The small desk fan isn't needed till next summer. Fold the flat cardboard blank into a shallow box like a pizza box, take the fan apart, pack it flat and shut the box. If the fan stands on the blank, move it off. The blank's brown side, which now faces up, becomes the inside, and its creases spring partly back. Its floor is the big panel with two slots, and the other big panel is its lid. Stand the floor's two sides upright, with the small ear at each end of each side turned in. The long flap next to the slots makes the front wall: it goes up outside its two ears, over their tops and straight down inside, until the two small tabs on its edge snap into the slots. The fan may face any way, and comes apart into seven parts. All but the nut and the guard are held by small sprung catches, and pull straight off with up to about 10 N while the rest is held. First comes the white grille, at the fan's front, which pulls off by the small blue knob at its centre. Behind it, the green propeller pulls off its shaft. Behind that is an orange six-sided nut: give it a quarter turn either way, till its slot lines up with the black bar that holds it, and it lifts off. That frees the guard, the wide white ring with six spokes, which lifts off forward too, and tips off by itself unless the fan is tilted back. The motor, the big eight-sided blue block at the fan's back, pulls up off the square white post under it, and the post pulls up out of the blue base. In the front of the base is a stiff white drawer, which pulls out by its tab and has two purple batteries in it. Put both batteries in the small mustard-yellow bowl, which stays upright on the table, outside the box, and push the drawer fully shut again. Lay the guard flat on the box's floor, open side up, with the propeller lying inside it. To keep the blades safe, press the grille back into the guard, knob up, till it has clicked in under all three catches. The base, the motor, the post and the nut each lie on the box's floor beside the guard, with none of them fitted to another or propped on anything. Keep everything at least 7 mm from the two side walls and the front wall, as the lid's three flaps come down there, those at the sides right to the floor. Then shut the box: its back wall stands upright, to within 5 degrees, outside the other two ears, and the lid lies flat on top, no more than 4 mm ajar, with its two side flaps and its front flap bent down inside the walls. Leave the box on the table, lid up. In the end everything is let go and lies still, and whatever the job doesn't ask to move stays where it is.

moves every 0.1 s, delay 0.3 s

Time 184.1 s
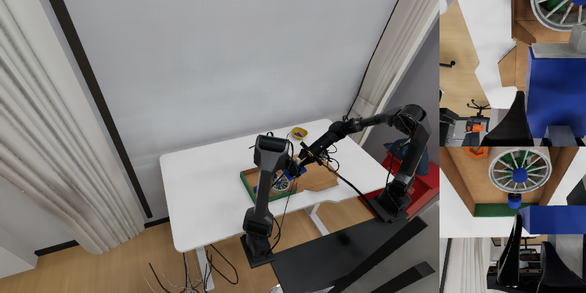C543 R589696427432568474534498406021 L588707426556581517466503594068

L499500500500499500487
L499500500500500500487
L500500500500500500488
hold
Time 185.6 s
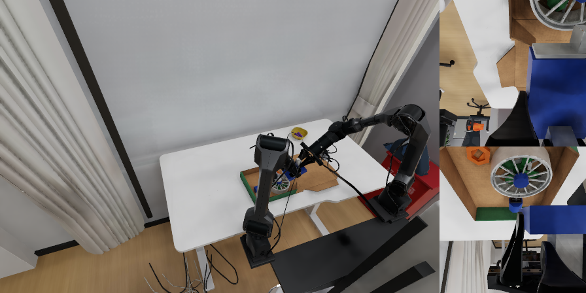C543 R590698428433570475533498406021 L589709427557580518466503594064

R494492495499499503490 L503518496500501498490
R495493496499499503490 L502516496
R501503502 L503509497
R504507505 L503508498
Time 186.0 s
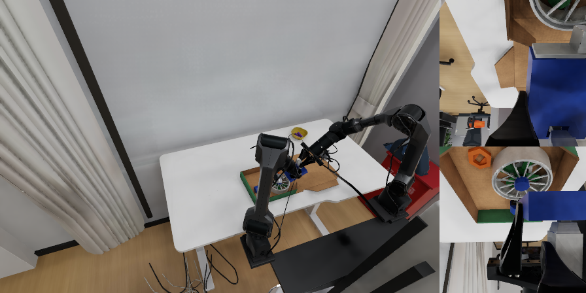C543 R590697427432569475533498406021 L591713428558579519467502594064

R504507505502501498490 L503509498
R503506504 L503508497
R503506504 L503505496
R503505503 L503502496
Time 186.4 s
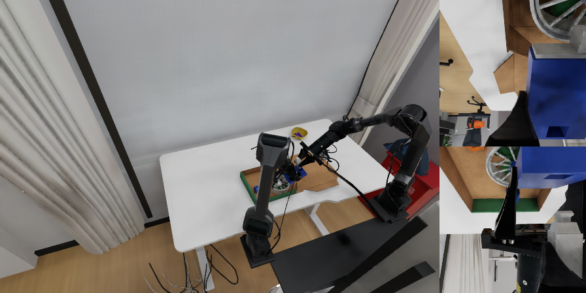C543 R588695426431567473535498406021 L592717428559578519467501594064

R503505501 L502500496
R502504500 L502500496
R502503500 L502500496
R502502500 L502500496
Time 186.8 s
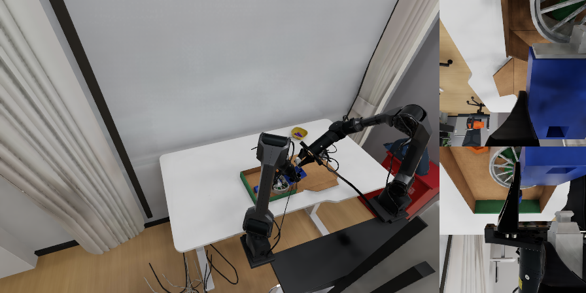C543 R588695427431567474534499406021 L592719428559578520467501594064

L502500496
L501500497
L501500498
hold
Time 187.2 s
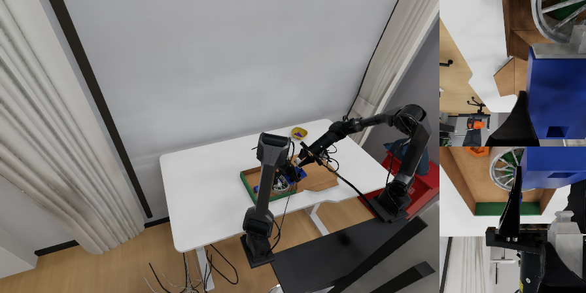C543 R589696427431568474534499406021 L592719428559578519467501594064

hold
R501497500 L486492497
R502494500 L471485496
R503491501 L462481496501502500490
R502488500 L459480498502502501490
R502486500 L464486500511517506490
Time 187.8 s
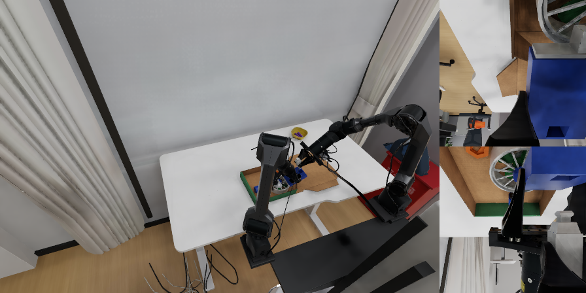C543 R589696427432568474534499406021 L591718427560578518467503595064

R501485499 L470491501519532510490
R501484500 L472496503524543514490
R500484500 L471497507527547515490
R495489499507490502490 L467500508526548516490
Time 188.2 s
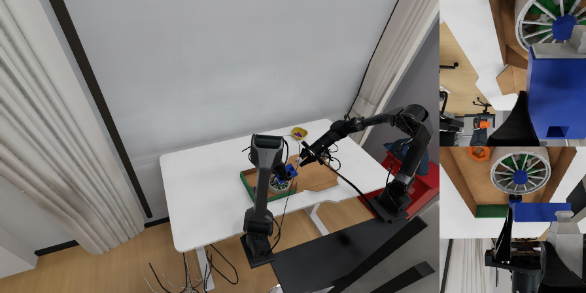C543 R591695427432569475533498406021 L578713426559579517476497597064

R489494497515480503490 L464503507525549516490
R483502494524467504490 L460506506523550517490
R479509491529458504490 L457506506522551517490
R477513489532453505490 L452506506519551518490
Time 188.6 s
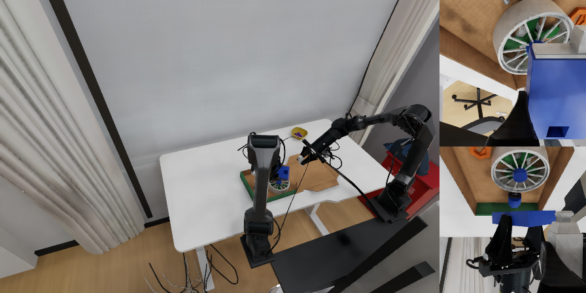C543 R591693428433570475537502407021 L570713427554583509529471591064

R477514489532452505490 L448505506518551518490
R476515489532451506490 L442504506515552518490
R476515490531451506490 L439504506513553519490
R475515491530450507490 L434502506509553519490
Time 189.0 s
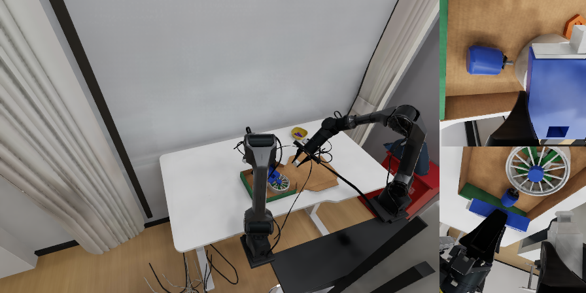C543 R585697426443577470572529437021 L557715427542591501577463552064

R474515492530450508490 L430500505507553520490
R473515491529450508490 L426496504504553520490
R473515490529449508490 L423493504501553520490
R472515490528449508490 L419489503497552520490
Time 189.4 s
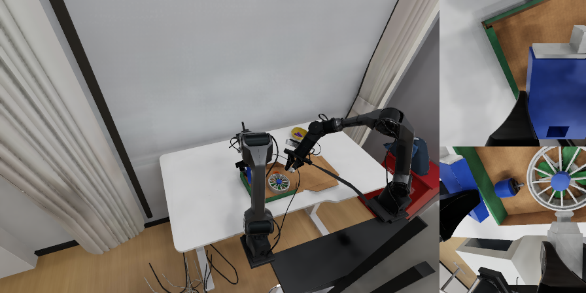C543 R578704423455584469589546496021 L538716428523597493597476494064

R471514490528449508490 L417486502493551521490
R470513490527449508490 L441489502495534515490
R469513489527448508490 L467493502497518509490
R469513488526448508490 L486497503499506504490
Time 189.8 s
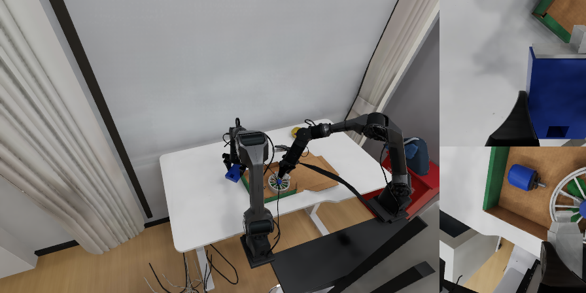C543 R570711420466590472569544557021 L515714429498599486579493440064

R469512486526448508490 L494498504
R468511485525448507490 L495498504
R466510485525448507490 L495498504
R474504490517464506490 L495498503
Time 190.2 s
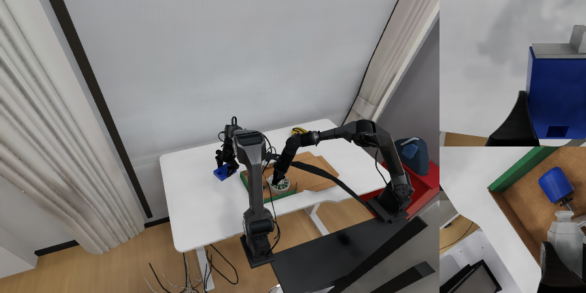C543 R562717416474594480520525595021 L504712428487598484565496424064

R484499495509481504490 L497499502
R491494498504494503490 L498499501
R493493500502499503490
R493493501501500503490
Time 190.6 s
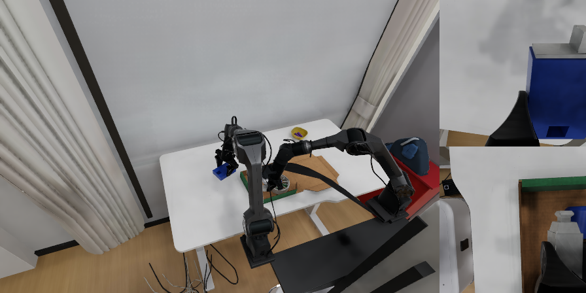C543 R555723411477597489469504595021 L503712429486598484564497423064

R493492501501500503490
R493493501
R495494500
R496495500
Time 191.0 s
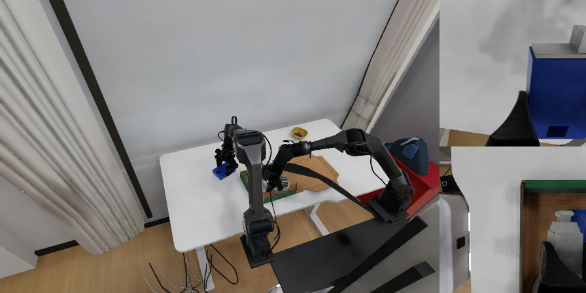C543 R554723411477597489467503594021 L503712429485598484564497423064

R498496499
R499497499
hold
hold
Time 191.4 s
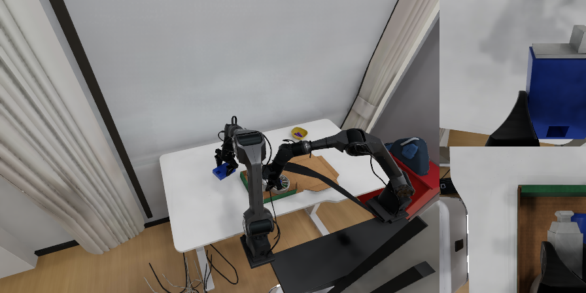C543 R553722412475596490467502594021 L503712429485598484564497423064

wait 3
R500516499
R500531499
R501543498
R505552497
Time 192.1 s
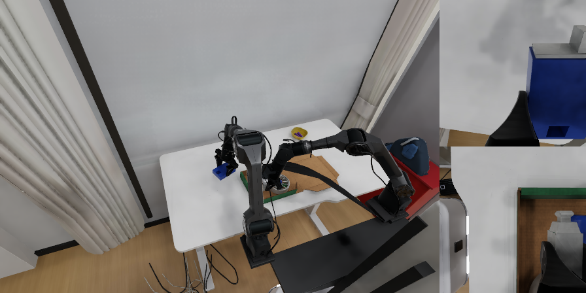C543 R553721412474596490467501594021 L503712429485598484564497423064

R505542496
R504529496
R503516497
R502509497
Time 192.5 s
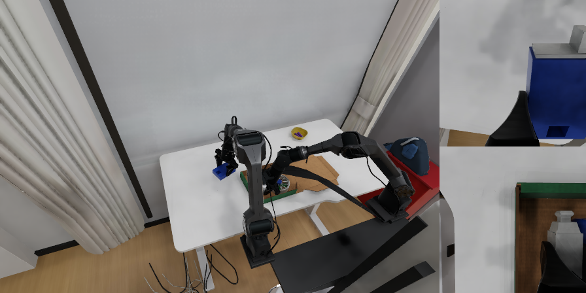C543 R552732412474596492467499594021 L503712429485598484564497423064

R503507497498500499514
R503507497498500498509
R504507497498500498505
R504507497
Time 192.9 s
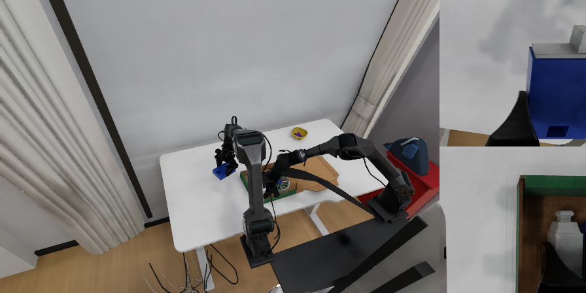C543 R552736412474596492466499594023 L503712429485598484564497423064

R503506497
R503504498
R502484499
R501465500
